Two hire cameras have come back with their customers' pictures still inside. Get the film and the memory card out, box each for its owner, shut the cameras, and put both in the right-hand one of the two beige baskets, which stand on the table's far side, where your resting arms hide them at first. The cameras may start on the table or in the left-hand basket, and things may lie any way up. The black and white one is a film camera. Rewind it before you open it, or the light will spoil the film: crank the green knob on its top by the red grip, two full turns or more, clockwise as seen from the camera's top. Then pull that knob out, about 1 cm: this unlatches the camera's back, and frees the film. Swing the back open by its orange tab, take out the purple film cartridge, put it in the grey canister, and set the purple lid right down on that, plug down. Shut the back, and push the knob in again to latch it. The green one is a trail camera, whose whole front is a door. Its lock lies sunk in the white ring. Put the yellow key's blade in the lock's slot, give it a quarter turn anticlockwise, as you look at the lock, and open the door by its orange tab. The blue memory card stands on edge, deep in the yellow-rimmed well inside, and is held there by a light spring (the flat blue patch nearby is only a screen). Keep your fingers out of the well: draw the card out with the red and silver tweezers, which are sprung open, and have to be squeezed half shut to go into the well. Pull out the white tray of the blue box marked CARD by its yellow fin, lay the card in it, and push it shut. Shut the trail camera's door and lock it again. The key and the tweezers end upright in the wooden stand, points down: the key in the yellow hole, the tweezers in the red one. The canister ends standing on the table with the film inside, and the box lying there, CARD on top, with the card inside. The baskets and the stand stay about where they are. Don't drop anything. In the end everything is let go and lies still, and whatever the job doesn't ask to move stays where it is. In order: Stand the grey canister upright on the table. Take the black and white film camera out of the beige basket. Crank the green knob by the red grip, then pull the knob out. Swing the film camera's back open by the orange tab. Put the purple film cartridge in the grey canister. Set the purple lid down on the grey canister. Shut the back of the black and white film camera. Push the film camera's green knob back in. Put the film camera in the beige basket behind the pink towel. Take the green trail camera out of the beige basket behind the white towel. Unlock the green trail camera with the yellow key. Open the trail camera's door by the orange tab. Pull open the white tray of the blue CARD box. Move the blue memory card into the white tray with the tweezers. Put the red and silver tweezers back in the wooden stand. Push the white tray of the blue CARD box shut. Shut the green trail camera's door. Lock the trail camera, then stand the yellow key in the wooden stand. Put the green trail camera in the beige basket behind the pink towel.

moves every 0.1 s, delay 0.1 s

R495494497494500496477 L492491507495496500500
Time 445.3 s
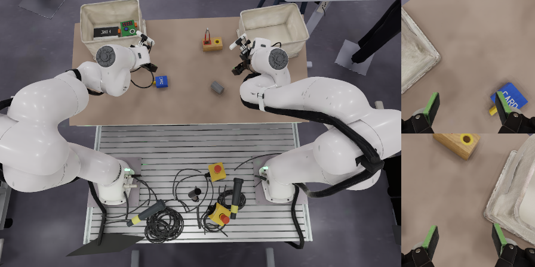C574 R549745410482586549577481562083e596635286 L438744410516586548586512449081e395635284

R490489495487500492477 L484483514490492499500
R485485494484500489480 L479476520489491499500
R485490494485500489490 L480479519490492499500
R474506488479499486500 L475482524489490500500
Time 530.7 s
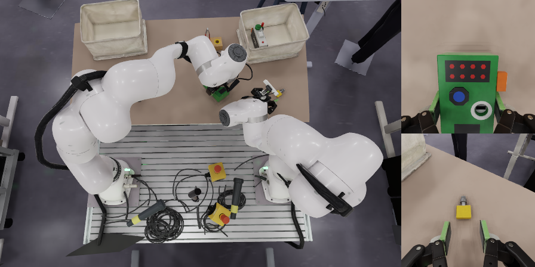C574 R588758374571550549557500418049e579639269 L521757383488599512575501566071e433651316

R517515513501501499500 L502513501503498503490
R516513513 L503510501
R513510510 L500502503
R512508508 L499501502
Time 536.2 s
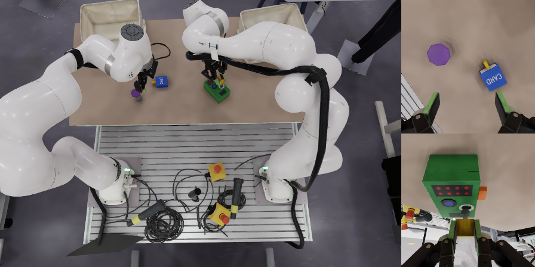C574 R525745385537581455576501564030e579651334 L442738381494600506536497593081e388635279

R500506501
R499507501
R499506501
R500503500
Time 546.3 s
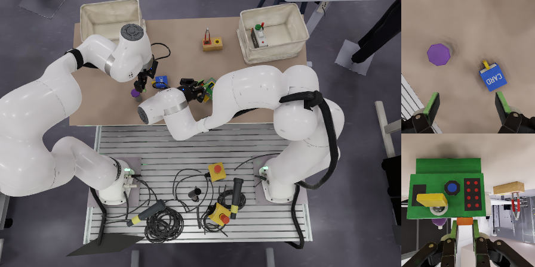C574 R506737379563548562430500571024e566647317 L442738381494600506536497593081e388635279

R501504500
R501504500
R501504500
R501504500
R501504500
R501504500
R501504500499500500518 L508506508499493502492
R500504500499500500518 L516512516499485503492
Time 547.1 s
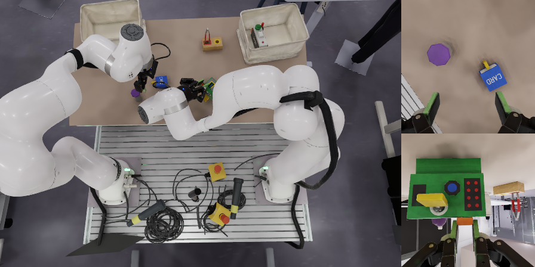C574 R506737379563548562430500571024e566647317 L442738381493600506534497594081e389635281

R501504500499500500518 L524515522498483504493
R501501501500500500510 L524513522499484504500
R492493493 L520511519499484504500
R483486485500500501500 L519514518500484504500
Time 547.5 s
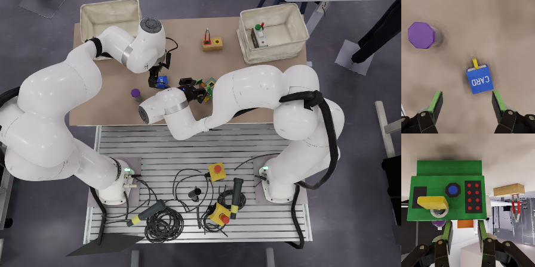C574 R506738379562549561430500571043e567646316 L451744389487599501511500599073e399636294

R499473485493503512500 L517520517500484504500
R521467492486505522500 L514522515500484505500
R540468503485504524500 L507513508500491503500
R540479497488503520500 L503502504
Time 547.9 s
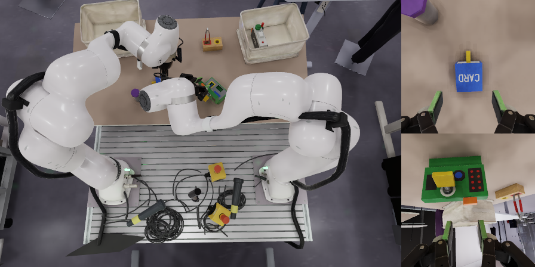C574 R508727376553567551433496574043e576639302 L457753395482598497489501599073e408638306

R531491493489503517500 L499495499
R527490500489503516500 L498497499
R524491498489503514500
R522490497490503514500
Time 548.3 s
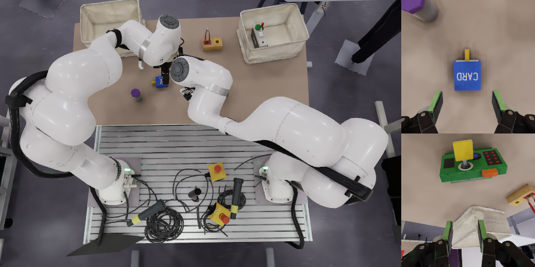C574 R521721375538585536438494579043e585637274 L457752396482598497488501599073e408639307

R513492497495502508500
R503498498498500503500
R496504498
hold
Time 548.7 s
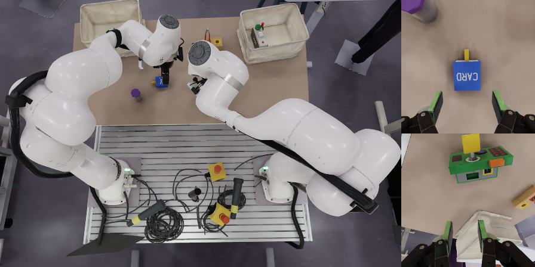C574 R526719374530591529440494580043e589637269 L457752396482598497488500599073e408639307

R500499502
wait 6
L498509499
L497518499500500499500
L496525499
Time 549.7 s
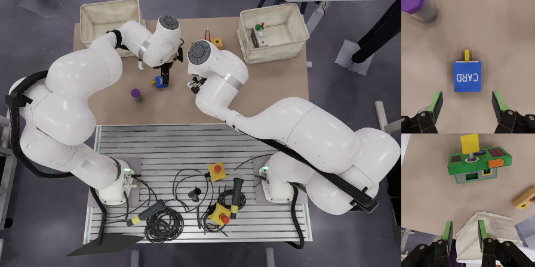C574 R525719375530591529441494580043e589637270 L457754395482598497488501599073e409639307

L496524500
L497518500
L497515501
L498507501
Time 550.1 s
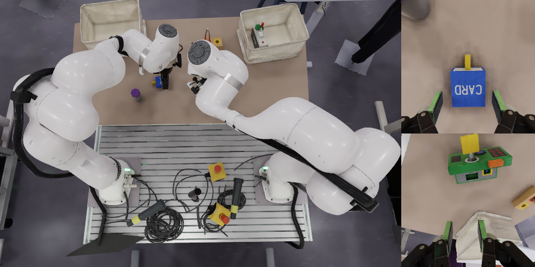C574 R525719375530591529441494580043e589637270 L455763395483598497488501599073e410640310

L499502501
L500498501500500500460
L500498500500500500460
L499499500500500500460
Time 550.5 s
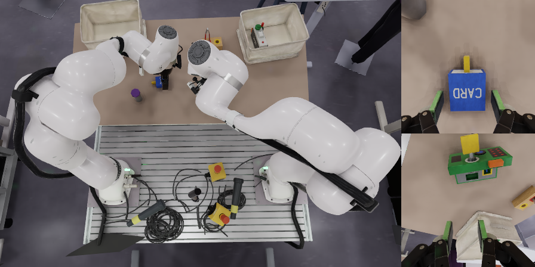C574 R525719375530591529441494580043e589637270 L455765395483598497488501599065e410640310

L499499500500500500460
L499499500500500500460
L500500500500500500460
L500485500500501500460
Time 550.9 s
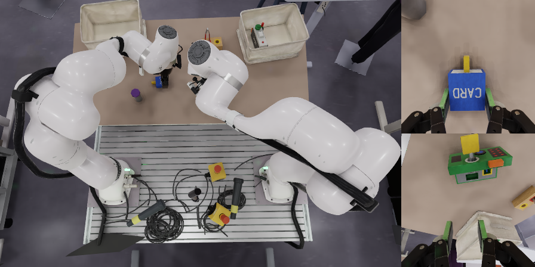C574 R525719375530591529441494580043e589637270 L455765395483598497488501599051e410640310

L501469501
L512459509499516498490
L522463515497531497490
L527480515497536496490
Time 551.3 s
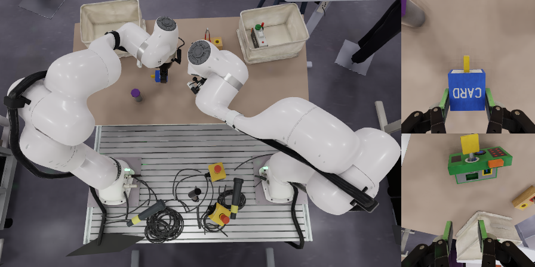C574 R525719375530591529441494580043e589637270 L458753398485599500506501600051e408639307

L524487510497537497490
L520495501499537497490
L517500496499537497490
L513508488500537497490
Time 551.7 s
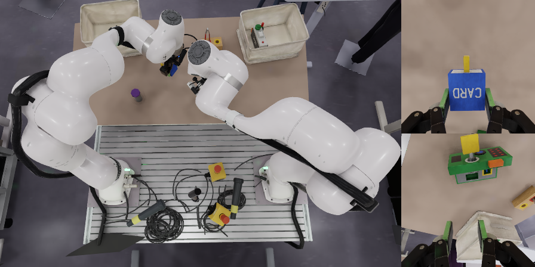C574 R525719375530591529441494580043e589637270 L467748402490599504558502581051e409639307

L510511484501537497490
L505514476502537498490
L502515472502537499490
L497515466503537499490
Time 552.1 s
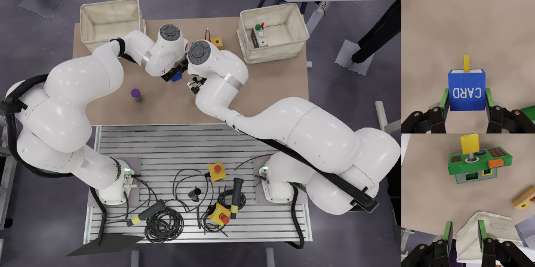C574 R525719375530591529441494580043e589637270 L471753394496599510593500537051e407637302

L495514463503538499490
L492510464503531500490
L492506470503524500490
L492503475503521500490
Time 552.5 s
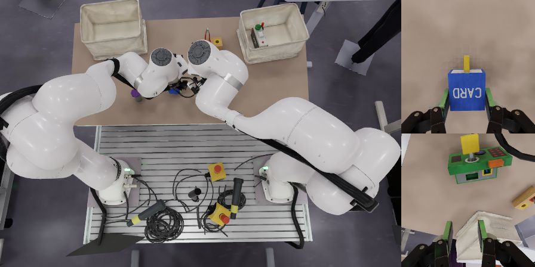C574 R525719375530591529441494580043e589637270 L470758380502599514599500488051e401635292

L491503475503519500490
L494501485502510500490
L498499496
L501499503
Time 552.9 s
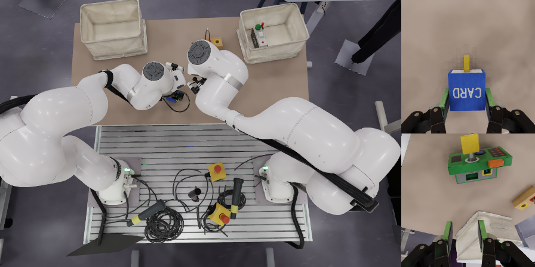C574 R525719375530591529441494580043e589637270 L467759372505598517595501467051e396635285

hold
hold
hold
hold
R502503507500507503488 L500507500
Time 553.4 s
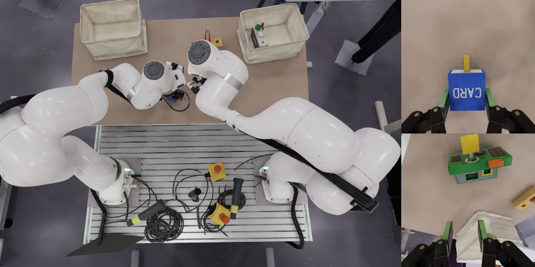C574 R525719375530591529441494580043e589637270 L467759373505598517595501468051e396635285

R503506514499513507488 L500514500
R502509521498517509491 L501516500
R500509521498518509500 L501513500
R496512523497524510500 L500505500
